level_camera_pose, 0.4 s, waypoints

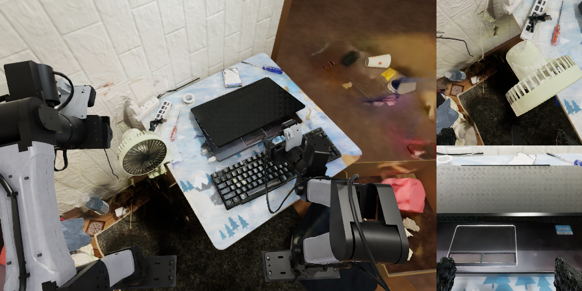R 182 725 415, -42 37 83, 89 1 45, 72. L -284 509 296, -3 89 45, 100 1 4, 72. Camera 818, 0 88 47, 100 0 0
R546681354458537583589501545072 L429627324497589545600501504072

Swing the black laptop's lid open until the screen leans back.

R544687363457536583589501545094 L429627324498589545600501504094
